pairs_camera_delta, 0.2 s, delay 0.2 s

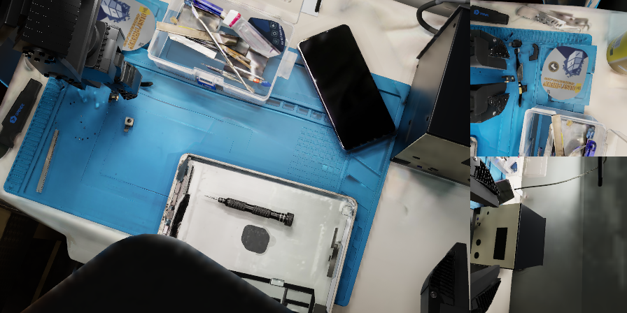R 265 84 622, 16 -88 44, 99 16 -5, 82. L -168 -94 831, 0 18 98, 98 22 -3, 21. Camera 838, 0 -18 -98

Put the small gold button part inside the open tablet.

L: position x=+3 y=+3 z=+9 rotation rx=-0.4 ry=+0.0 rz=-1.8 grip=+1
